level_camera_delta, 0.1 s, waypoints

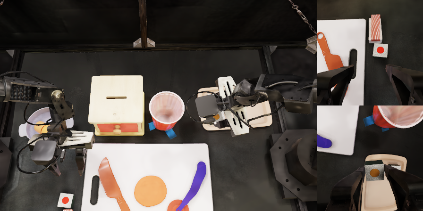R 167 760 340, -33 94 10, -24 -19 95, 35. L -216 770 186, 5 76 -65, -100 6 -1, 51. Camera 866, 2 90 44, 100 -2 0

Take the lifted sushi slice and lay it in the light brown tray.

R563536541482516495486 L459525479515514507499
